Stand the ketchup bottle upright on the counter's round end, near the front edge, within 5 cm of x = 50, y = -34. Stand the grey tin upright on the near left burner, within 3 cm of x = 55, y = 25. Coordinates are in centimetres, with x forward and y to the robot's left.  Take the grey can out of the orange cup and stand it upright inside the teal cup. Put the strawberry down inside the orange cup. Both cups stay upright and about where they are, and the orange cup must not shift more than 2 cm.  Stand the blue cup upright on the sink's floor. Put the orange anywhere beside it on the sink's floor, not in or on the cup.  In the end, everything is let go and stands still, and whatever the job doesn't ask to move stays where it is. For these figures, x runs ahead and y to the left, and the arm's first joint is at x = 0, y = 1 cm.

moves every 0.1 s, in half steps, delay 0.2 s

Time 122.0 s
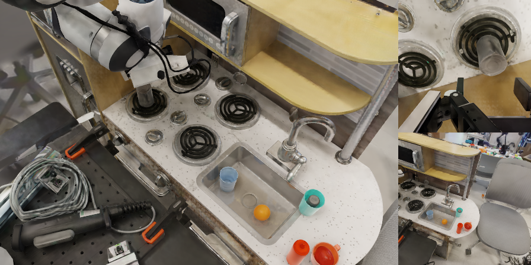C555 R466678425490596527408502461064e449535336

R501460463
R488480477
R482486487
R486488489
R490486489
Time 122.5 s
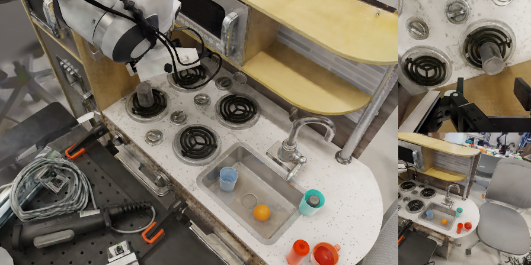C555 R470672419490596526408501462064e448528329

R493486490
R497486490
R499490494
R500496496
hold
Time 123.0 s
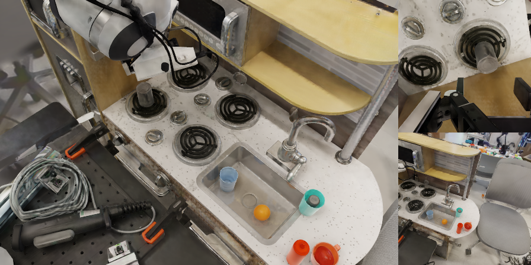C555 R468670418489596525408500461064e448527328

hold
R499504503
R502502504
R502502504
R502502504
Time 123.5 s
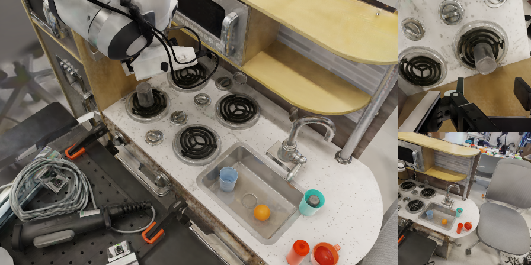C555 R468670418489596525408500461064e447526328

R502502504
R502502504
R502502504
R502502504
R502502504
